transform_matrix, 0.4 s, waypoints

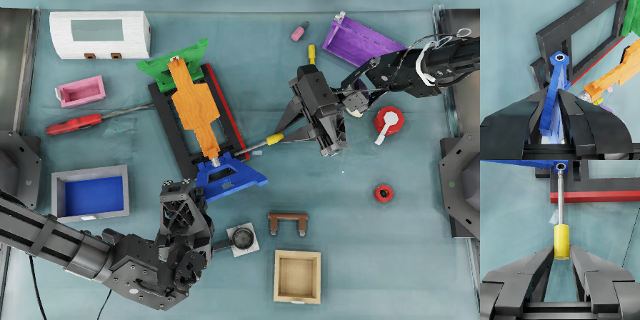R 97 -79 33, -30 71 -64, 93 37 -1, 13. L -28 75 70, 73 -7 -67, 67 21 71, 8. Camera -155 2 783, 26 0 -97, 1 -100 0
right matrix: -0.227 0.928 -0.295 0.097 0.594 0.372 0.713 -0.079 0.772 -0.013 -0.636 0.033; gripper: 0.013
left matrix: -0.088 0.672 0.735 -0.028 0.976 0.207 -0.072 0.075 -0.201 0.711 -0.674 0.070; gripper: 0.008

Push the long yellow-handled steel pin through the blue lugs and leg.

right matrix: -0.225 0.928 -0.297 0.095 0.592 0.372 0.715 -0.075 0.774 -0.015 -0.633 0.032; gripper: 0.000
left matrix: -0.086 0.674 0.733 -0.028 0.975 0.207 -0.077 0.076 -0.204 0.709 -0.676 0.069; gripper: 0.000
